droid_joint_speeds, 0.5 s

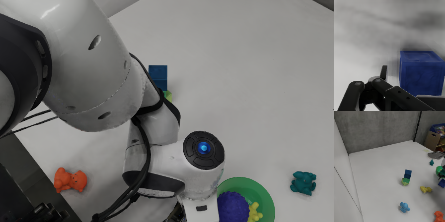R joints 6 42 -15 -128 44 164 32, 472 -129 41, -1 2 -100, 98 17 -1, 88. Camera 283 -246 831, 38 38 -84, 71 -70 0

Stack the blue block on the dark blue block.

[0.00, 0.00, 0.00, 0.00, 0.00, 0.00, 0.00, 0.00]
